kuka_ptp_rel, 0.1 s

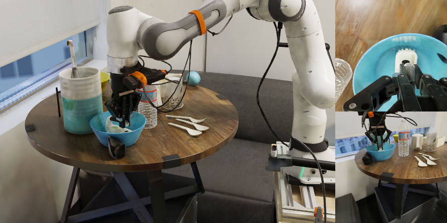R joints 12 19 17 -94 -7 113 61, 584 295 70, 0 0 -100, 49 87 0, 18. Camera 230 1366 590, 18 -90 -39, -98 -20 0

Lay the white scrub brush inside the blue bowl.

PTP_REL {A1 0.00, A2 0.00, A3 0.00, A4 0.05, A5 0.00, A6 -0.03, A7 0.00}
GRIP(46.1)
